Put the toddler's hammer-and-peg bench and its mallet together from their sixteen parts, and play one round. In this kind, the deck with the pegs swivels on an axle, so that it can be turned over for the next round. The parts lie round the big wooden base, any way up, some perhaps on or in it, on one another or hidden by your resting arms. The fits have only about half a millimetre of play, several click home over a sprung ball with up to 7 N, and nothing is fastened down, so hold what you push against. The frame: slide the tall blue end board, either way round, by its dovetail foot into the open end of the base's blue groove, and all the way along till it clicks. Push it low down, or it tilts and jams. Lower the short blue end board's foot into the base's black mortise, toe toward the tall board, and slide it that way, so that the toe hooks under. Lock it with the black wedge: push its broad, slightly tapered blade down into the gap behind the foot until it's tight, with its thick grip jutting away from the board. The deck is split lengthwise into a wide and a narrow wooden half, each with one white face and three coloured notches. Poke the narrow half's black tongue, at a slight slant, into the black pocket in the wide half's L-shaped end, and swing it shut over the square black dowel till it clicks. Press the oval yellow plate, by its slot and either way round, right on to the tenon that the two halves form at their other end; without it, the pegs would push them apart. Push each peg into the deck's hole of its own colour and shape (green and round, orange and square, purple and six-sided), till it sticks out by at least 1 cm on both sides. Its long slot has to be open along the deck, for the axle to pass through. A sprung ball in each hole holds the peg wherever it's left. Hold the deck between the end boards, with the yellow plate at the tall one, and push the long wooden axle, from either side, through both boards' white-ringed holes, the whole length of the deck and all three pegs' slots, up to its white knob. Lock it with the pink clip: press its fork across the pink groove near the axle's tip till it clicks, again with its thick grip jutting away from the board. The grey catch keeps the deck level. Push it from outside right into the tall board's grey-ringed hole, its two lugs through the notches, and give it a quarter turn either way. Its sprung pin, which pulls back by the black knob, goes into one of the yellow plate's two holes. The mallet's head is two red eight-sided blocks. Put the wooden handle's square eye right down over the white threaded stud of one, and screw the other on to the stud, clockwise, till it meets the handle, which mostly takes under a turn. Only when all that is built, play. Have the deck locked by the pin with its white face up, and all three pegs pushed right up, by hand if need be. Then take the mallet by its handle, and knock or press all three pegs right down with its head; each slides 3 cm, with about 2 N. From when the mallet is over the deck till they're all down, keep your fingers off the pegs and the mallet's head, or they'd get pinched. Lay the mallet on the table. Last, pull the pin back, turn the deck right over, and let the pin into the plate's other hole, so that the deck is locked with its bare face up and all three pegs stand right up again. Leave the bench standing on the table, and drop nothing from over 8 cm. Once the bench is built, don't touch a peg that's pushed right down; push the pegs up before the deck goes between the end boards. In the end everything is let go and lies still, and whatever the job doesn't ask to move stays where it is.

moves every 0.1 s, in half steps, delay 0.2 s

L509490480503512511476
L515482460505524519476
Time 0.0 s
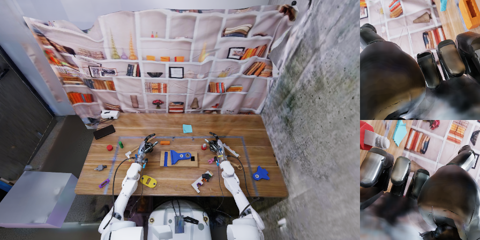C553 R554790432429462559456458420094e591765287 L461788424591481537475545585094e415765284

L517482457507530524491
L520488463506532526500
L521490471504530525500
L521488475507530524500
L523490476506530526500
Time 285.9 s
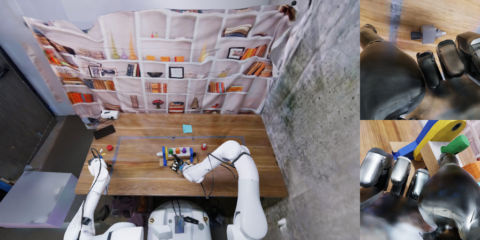C553 R490803400456511589498401511027e565690346 L373811385519598490416522549091e389745274

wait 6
L500518500499500502500
L500536500
L504546497
L504542497
L503532499
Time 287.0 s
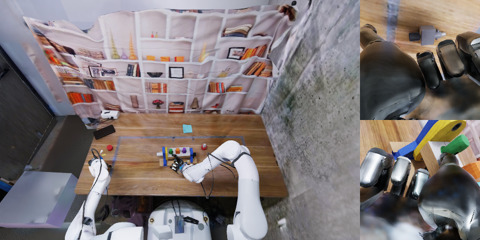C553 R490803400456511589498401511027e565690346 L372816385518598490416521549091e390747274

L504528500
L505518498
L508510498
L515502490
L520502484
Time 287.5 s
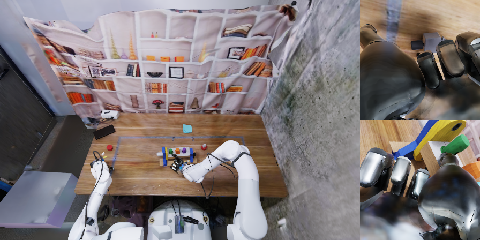C553 R490803400456511589498401511027e565690346 L372821385518598490416521549091e392749274

L522502478
L519502474
L516502472
L512502470
L506502469
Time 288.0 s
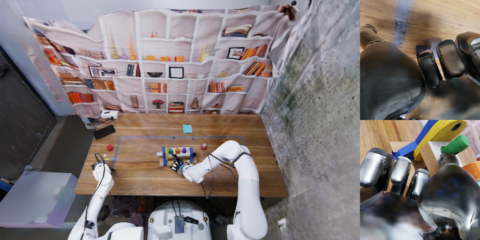C553 R490803400456511589498401511027e565690346 L376821380518598490416521550091e392749270

L501502469
L497500469
L496500470
L491500472
L488502473
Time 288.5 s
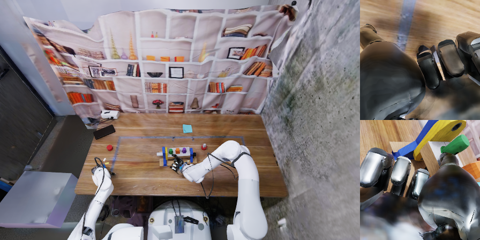C553 R490803400456511589498401511027e565690346 L377822374518598490416521550091e391749264

L484500475
L483500477
L479500479
L477500480
L474500485
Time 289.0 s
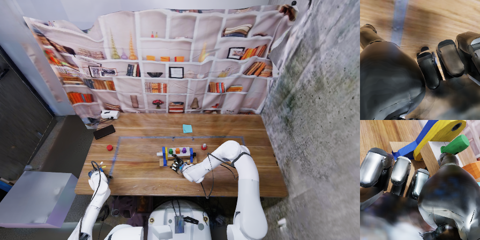C553 R490803400456511589498401511027e565690346 L373822368518598490416521550091e390747258

L470500488
L470500492
L470500497
L480500498
L492500498
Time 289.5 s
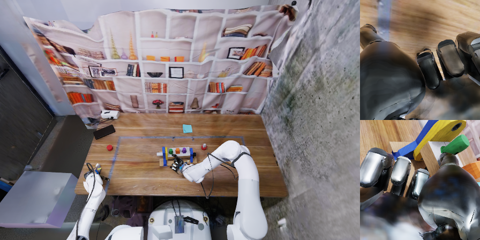C553 R490803400456511589498401511027e565690346 L366822366518598490416521550091e389746256

L504488497
L508478498
L504460500502500501500
L498452499506500501500
L481468510522496498500
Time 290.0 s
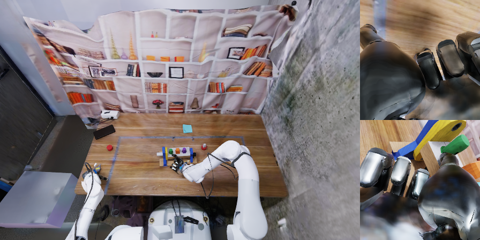C553 R490803400456511589498401511027e565690346 L366818366518598490416521549091e390746254

L465492517532494495500
L457508515536492493460
L453506515536490493460
L469504506521492496469
L475504504518494496489
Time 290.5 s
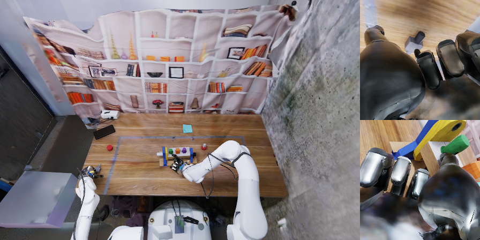C553 R490803400456511589498401511027e565690346 L359813371521596517414510551050e394750247

L476500514523496497494
L474506510521496496500
L481506505513496498500
L485504506510496499500
L489506508511498497500
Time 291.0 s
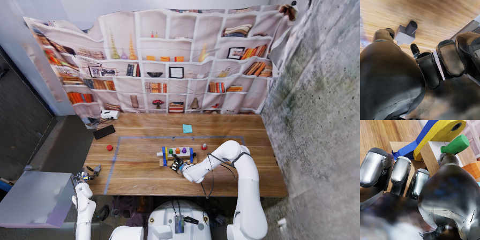C553 R490803400456511589498401511027e565690346 L353814373523592532413505549038e399755244

L487508507511498497500
L486508504511498497500
L488508505511498497500
L488506505508496498500
L494504503
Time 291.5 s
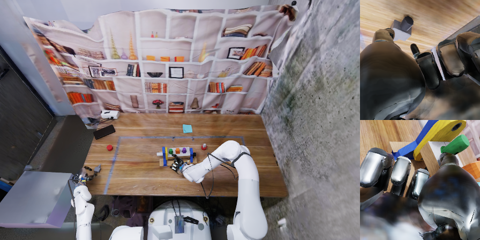C553 R490803400456511589498401511027e565690346 L351815375524588541412501548038e401757244

hold
hold
hold
hold
L504504505502486501522
L509506509502472501522
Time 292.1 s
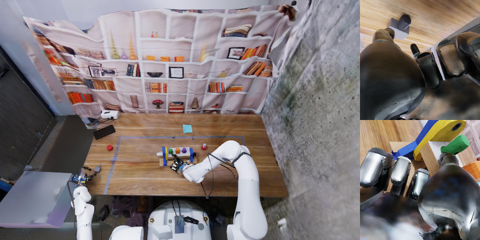C553 R490803400456511589498401511027e565690346 L350816375524587543412501547038e404759246

L521508516504468497512
L522502522504468497500
L517500519503480499500
L515496515
L507510513
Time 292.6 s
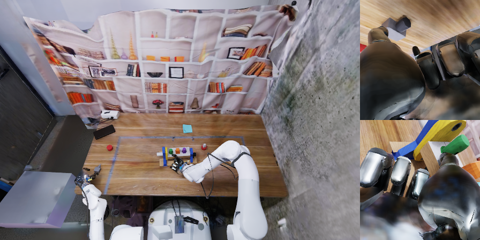C553 R490803400456511589498401511027e565690346 L351818377512587548403501523057e411764249

L504524514
L507528516
L506522515
L505518512
L504516509
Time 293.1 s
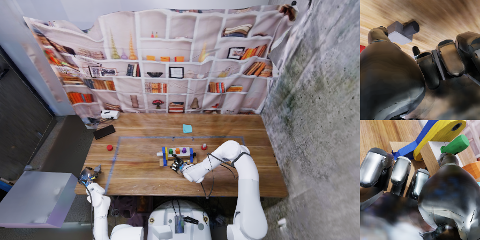C553 R490803400456511589498401511027e565690346 L352822380512586549403500523057e412766253

L503512506
L503510506
L504510509
L504514509
L503510506
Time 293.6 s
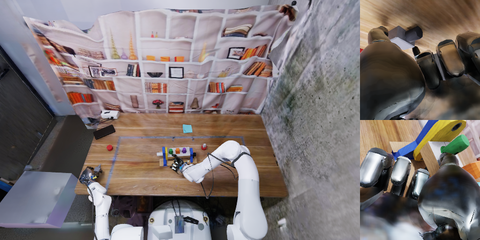C553 R490803400456511589498401511027e565690346 L352825382512586549403500523057e413767255

L503506502500502500460
L502500501500502500460
L500500500500500500466
L500500500500500500467
L500500500500500500467
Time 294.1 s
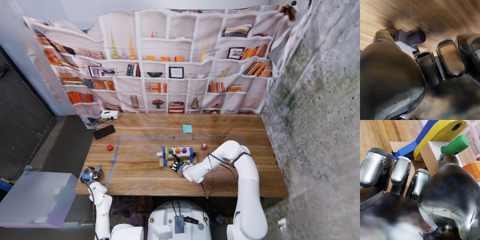C553 R490803400456511589498401511027e565690346 L353826383512586549403500524036e413767256

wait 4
L500476500
L500452500
L526450507502510501490
L553464511501520503490
L569480511499524502490
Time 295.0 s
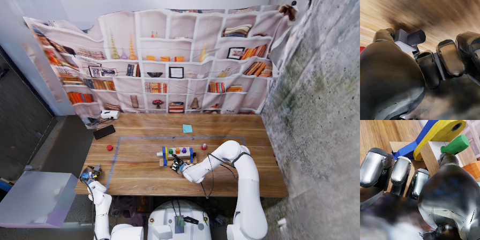C553 R490803400456511589498401511027e565690346 L354819383513586549403500525036e412766254

L573482513497526501490
L573480513500526500490
L571480512500526500490
L572482510499526502490
L573480513499526502490
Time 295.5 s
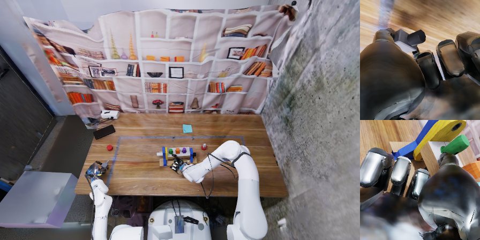C553 R490803400456511589498401511027e565690346 L371815386523586545411500545036e409764250

L573480513500526500490
L573480513500524500490
L573480513499524502490
L575480514500526500490
L573480513500526500490
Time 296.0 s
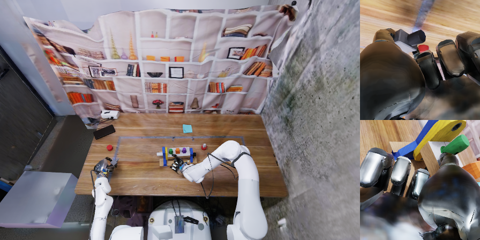C553 R490803400456511589498401511027e565690346 L388810389531587539422500563036e406761248

L571480512499526502490
L572480515499526502490e494498510
L574478516502526501490e496500516
L574476516503524499490
L572478515500524500490
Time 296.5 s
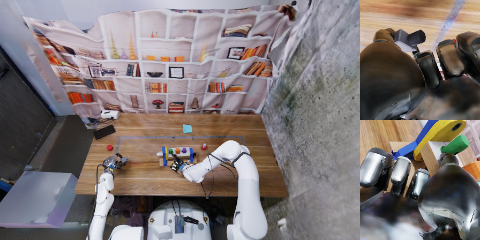C553 R490803400456511589498401511027e565690346 L406806393538587531438500578036e403759251

L572478515500526500490
L574476516500526500490
L571478517499524502490
L571478517501524503490
L575476517502526501490
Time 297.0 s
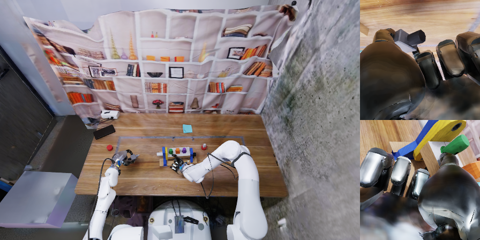C553 R490803400456511589498401511027e565690346 L423801396544587521455501589036e400758256

L572478515500526500490
L569478516500526500490
L570478518500526500490
L568478517500524500490
L542486512502514501490
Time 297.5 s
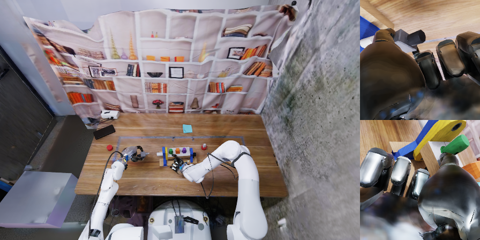C553 R490803400456511589498401511027e565690346 L440796399547587511476501597036e399757265

L536488509502510501490
L537492507499510502490
L542490507500512500490
L535490508500510500490
L527494506500508500490
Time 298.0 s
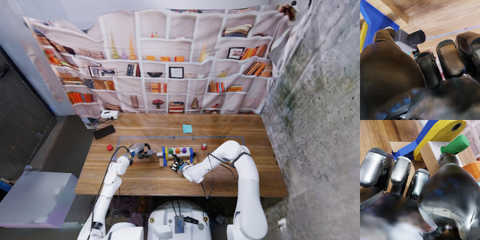C553 R490803400456511589498401511027e565690346 L451793401548588506486500599036e399756272

L519494504
L515498502
L518500501
L521498500
L521496500
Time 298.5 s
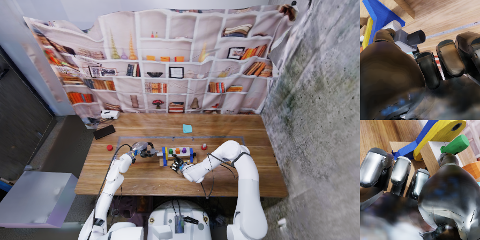C553 R490803400456511589498401511027e565690346 L455793402548588505490500599036e400757275

L518498501
L513498501
L507498499
L504498500
hold
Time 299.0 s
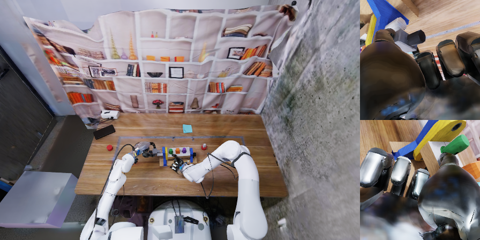C553 R490803400456511589498401511027e565690346 L458792402548588505490500599036e401757275

hold
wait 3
L506500501
L511500501
L515498502
L517498503
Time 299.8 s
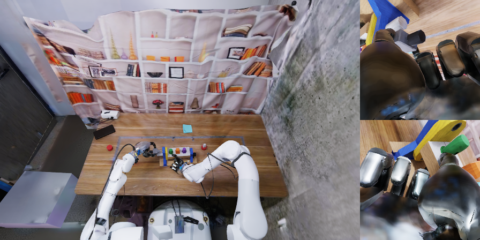C553 R490803400456511589498401511027e565690346 L459792402548588505490500599036e401758276

L511498501
L505500498
hold
hold
hold
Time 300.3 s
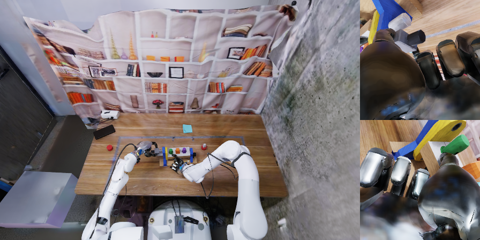C553 R490803400456511589498401511027e565690346 L461792402548588504490500600036e402758277

L504502500500502500490
L508502502
L511500501
L511500501
L511500501
L512500502
L516498500
L519498499
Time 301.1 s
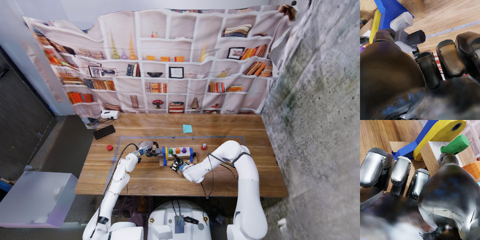C553 R490803400457511589498401511027e565690346 L463793403548588505490500600036e403759277

L523498499
L500500500500500500490
R496500495 L500500500
R496500495
R496500495
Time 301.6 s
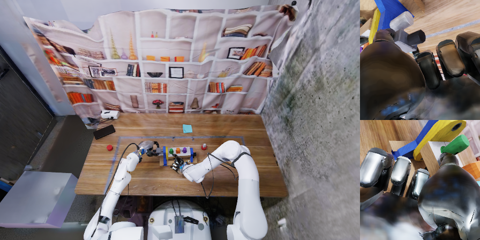C553 R491803400457510590498401511027e565690346 L464792404547588505489500599036e403759278

R496500495
R495500497 L496500500
R495500497 L489500499
R497500498 L489500499
L484500500
L481500501
L481500501
L487500502
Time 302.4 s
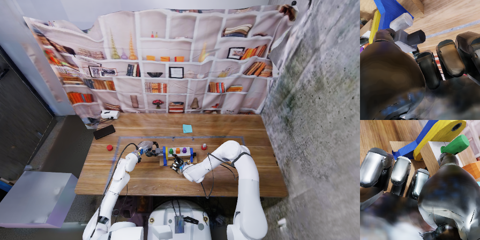C553 R491803400457510590498401511027e565690346 L462792403548588504490500600036e403759277

L495500502
L496500503
L496500503
L496500503
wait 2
L502498501
L506496501498502499490
L507498499
L504500500
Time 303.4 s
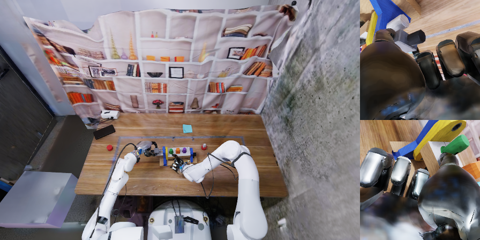C553 R491803400457510590498401511027e565690346 L461792404548588504490501600036e402758277

L504502497
L504502497
L504502497
L504502497
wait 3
L503500499
L507500499
L510502499501502498490
L510502499
L508500502
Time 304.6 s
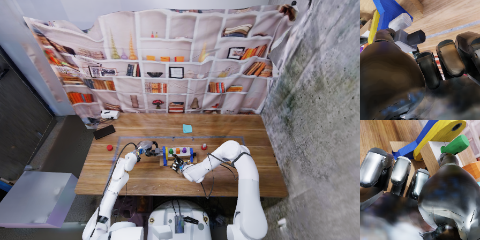C553 R490803400457510590498401511027e565690346 L463792403548587503491501600036e402758278

L508500502
L511500501
L513500501
L518498501
L500500500
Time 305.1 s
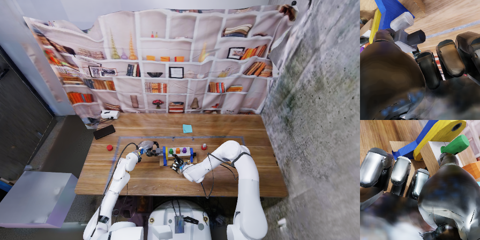C553 R491803400457511590498401511027e565690346 L464793404548588504491501600036e403759278

L500500500500500500490
R497500498
hold
hold
hold
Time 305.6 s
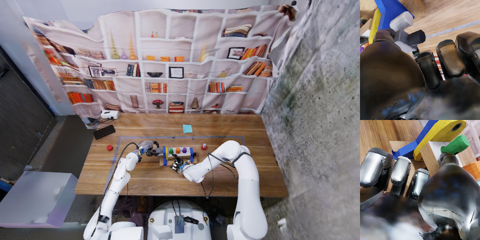C553 R491803400457511590498401511027e565690346 L464793404548588504491501600036e403759279

L496500500
L489500499
L488500500
L484500500
L478500502
L478500502
L486500501
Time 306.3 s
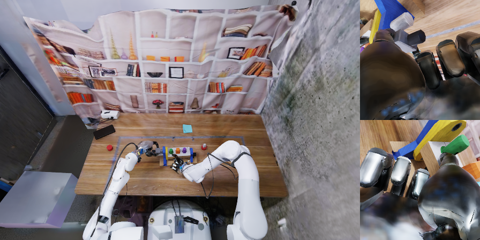C553 R490803400457511590498401511027e565690346 L462792403548587503491501600036e403758278

L492500502
L495500502
L495500502
L495500502
L495500502
L496500503
hold
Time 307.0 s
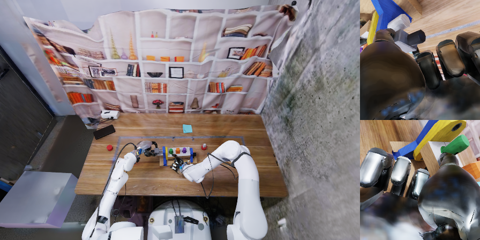C553 R490803400457511589498401511027e565690346 L461792403548588504491501600036e402758278

hold
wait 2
L504498500499502497490
L510496499500504496490
L507498499
hold
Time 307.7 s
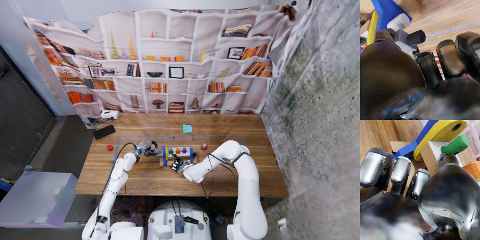C553 R490803400457511589498401511027e565690346 L461792403549587503492501600036e402758278

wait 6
L503498499
L507498499
L509498500501500498490
L510500499
L510502499
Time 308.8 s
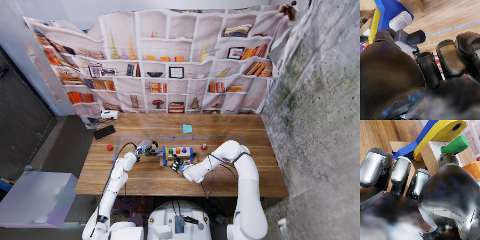C553 R490803400457511589498401511027e565690346 L462792404550586503492501600036e402758278

L510502499
L512502500
L513500501
L516500500
L500500500
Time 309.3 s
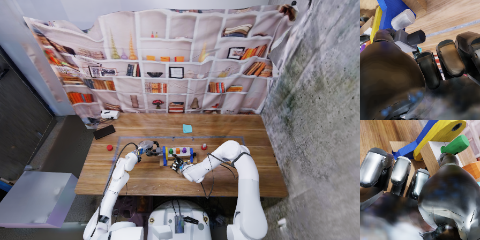C553 R491803400457511590498401511027e565690346 L464792404550586503492500600036e403759279

L500500500
hold
hold
hold
L502500501
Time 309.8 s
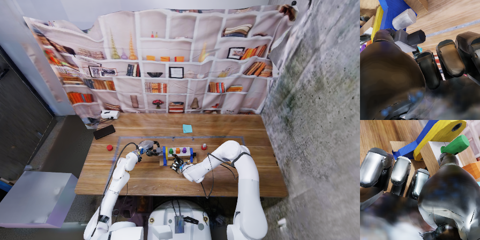C553 R490803400457511590498401511027e565690346 L465792404551586503493501600036e403759279

L506500501
L508500502
L511500501
L511500501
L513500501
L513502501
L513502501
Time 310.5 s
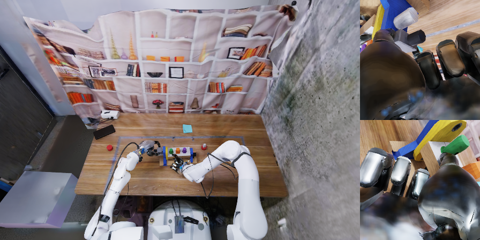C553 R491803400457510590498401511027e565690346 L466792404550586503493501600036e404759279

L507502499
L504502500
hold
hold
hold
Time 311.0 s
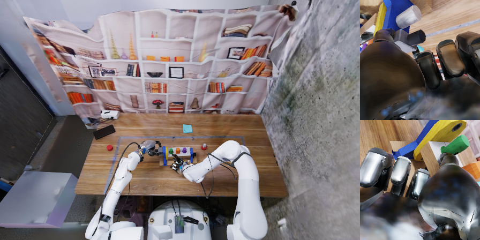C553 R491803400457510590498401511027e565690346 L468792404551586503493501600036e405760280

hold
L500500500
L499500502
L499500502499498502519
L499500502499498502519
L499500502500500500517
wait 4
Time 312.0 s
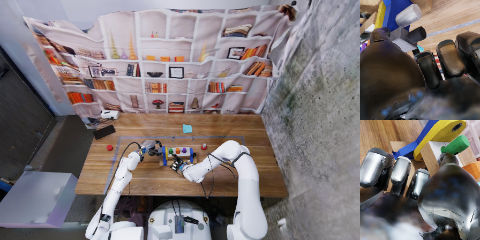C553 R490803400457510589498401511027e565690346 L468792404550586503493501600050e404759279

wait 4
L493486496
L485472494
L472458480516494504479
L463454463531490506479
L468468459536492506490
L470484467533494507500
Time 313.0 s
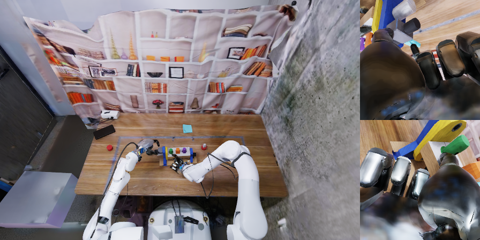C553 R490803400457510589498401511027e565690346 L463783402548586515489489599029e402759274

L476494477533496507500
L480496482536498506500
L488504484537500504500
L489514487535502503500
L497526489533506502500
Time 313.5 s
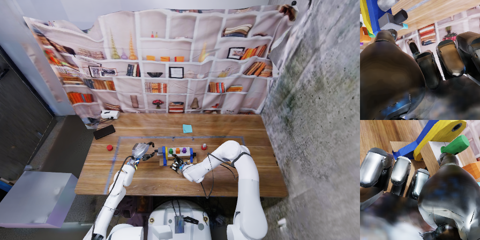C553 R490803400457510589498401511027e565690346 L457778398542579545487456589029e401759259

L504532493531508501500
L509538500522508501500
L508534507514506499500
L508524511510504499500
L506518510507504499500
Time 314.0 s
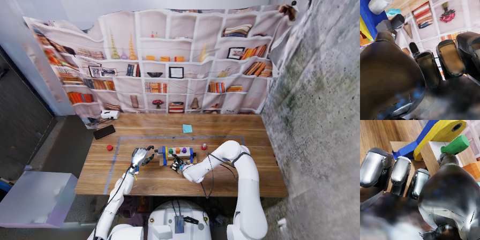C553 R490803400457510589498401511027e565690346 L457784398543566561492435576029e403760257

L507516508507504499500
L507514508507504499500
L508516507507504499500
L506514506507504499500
L505510503
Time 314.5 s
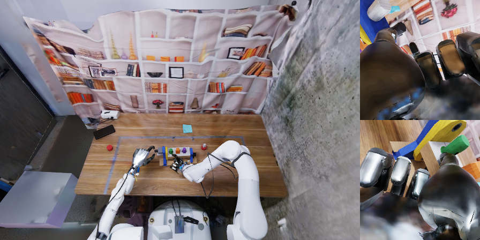C553 R490803400457510589498401511027e565690346 L457787400545562564495430571029e405762262

L504504500
L504500500
L505500498
L505500498
L504500497
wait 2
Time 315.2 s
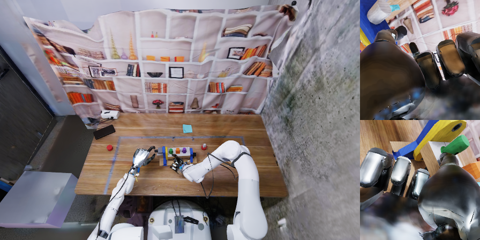C553 R490803400457510589498401511027e565690346 L458789401546561565495429570029e405762264

hold
L507508504497500498500
L511512509
L510514510497502498500
L509512509
L503506506
L505506507498500499500
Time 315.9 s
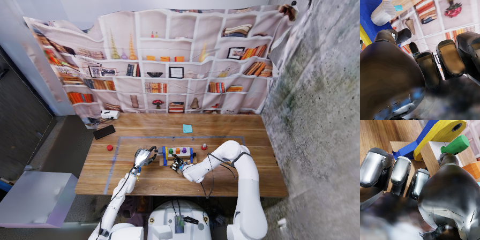C553 R490803400457510589498401511027e565690346 L460791402547561563495430571029e406763265

L504508509
L506510510
L503506506
L502502505500500500481
L499500502500500500481
